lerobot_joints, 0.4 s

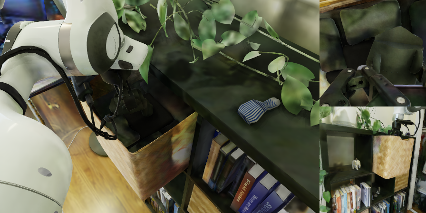R joints 102 -43 -65 -110 -47 93 60, 531 104 404, 15 -4 -99, 28 96 0, 62. Camera 300 -300 906, 43 50 -75, 75 -66 0
{"j1.pos": 102.2, "j2.pos": -43.4, "j3.pos": -64.8, "j4.pos": -109.9, "j5.pos": -46.9, "j6.pos": 93.1, "j7.pos": 59.8, "grip.pos": 70}

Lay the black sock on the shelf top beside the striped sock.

{"j1.pos": 102.8, "j2.pos": -43.1, "j3.pos": -63.8, "j4.pos": -108.2, "j5.pos": -45.7, "j6.pos": 91.0, "j7.pos": 58.5, "grip.pos": 24}
